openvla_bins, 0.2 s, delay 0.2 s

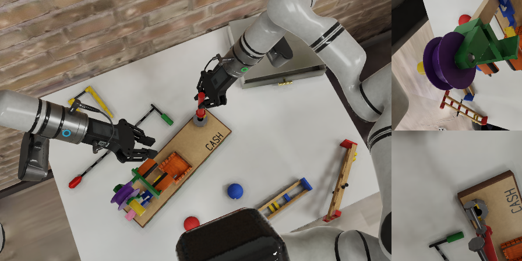R 14 -69 869, -46 44 77, 40 88 -27, 16. L -92 33 727, 77 26 58, -22 -75 62, 24. Camera 990, 0 -27 -96

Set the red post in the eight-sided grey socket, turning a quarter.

127 128 129 128 128 128 0 128 128 128 128 128 128 99
